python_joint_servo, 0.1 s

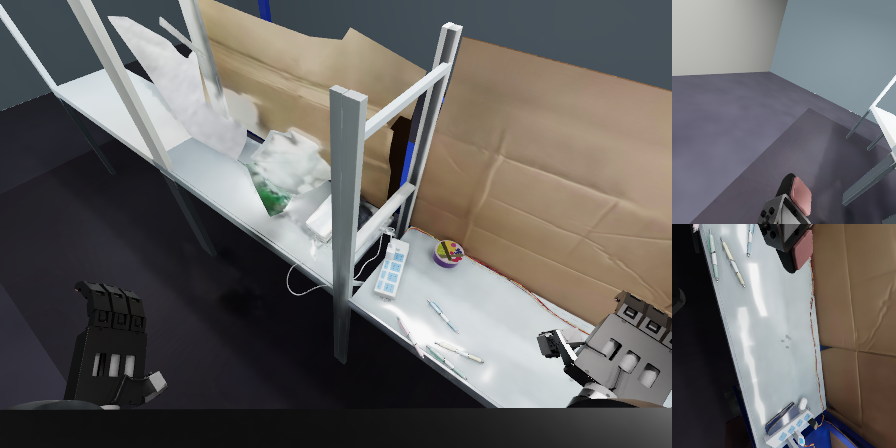R joints 78 -85 -120 -120 -92 81 68, 327 -482 323, 92 0 -39, -10 -97 -24, 117, tips -37 84 167, 68 210 227, 65 238 202, 64 257 170. L joints 95 61 140 117 79 -70 145, 319 485 264, 56 0 -83, -53 -77 -36, 122, tips -34 -91 164, 69 -223 214, 65 -250 188, 62 -267 155. Torso joints 54. Base. Camera 111 0 970, 64 0 -77, 0 -100 0
right.servo_j([1.367, -1.482, -2.091, -2.091, -1.599, 1.409, 1.194])
right.gripper.move(0.117)
right.move_thumb(-0.037, 0.084, 0.167)
right.move_index(0.068, 0.210, 0.227)
right.move_middle(0.065, 0.238, 0.202)
right.move_ring(0.064, 0.257, 0.170)
left.servo_j([1.657, 1.073, 2.447, 2.035, 1.373, -1.217, 2.535])
left.gripper.move(0.122)
left.move_thumb(-0.034, -0.091, 0.164)
left.move_index(0.069, -0.223, 0.214)
left.move_middle(0.065, -0.250, 0.188)
left.move_ring(0.062, -0.267, 0.155)
torso.move(0.054)
base.move(0.000, 0.000, 0.000)

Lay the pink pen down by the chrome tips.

right.move_thumb(-0.037, 0.085, 0.167)
left.move_middle(0.064, -0.250, 0.188)
base.move(0.009, 0.005, 0.012)
